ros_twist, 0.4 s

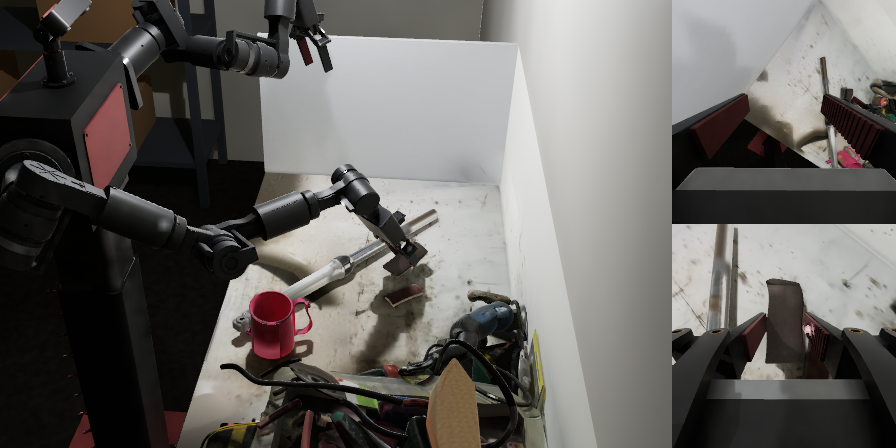R 662 97 60, 37 40 -84, 73 -68 0, 48. L 417 439 379, 29 0 -96, 61 -77 19, 86. Camera 660 -1506 1269, -8 81 -57, 99 10 0

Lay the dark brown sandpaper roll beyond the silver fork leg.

right_twist: {linear: {x: 0.021, y: -0.003, z: -0.059}, angular: {x: -0.01, y: 0.00, z: 0.00}}
right_gripper: {position: 0.043}
left_twist: {linear: {x: 0.000, y: 0.000, z: 0.000}, angular: {x: 0.00, y: 0.00, z: 0.00}}
left_gripper: {position: 0.086}
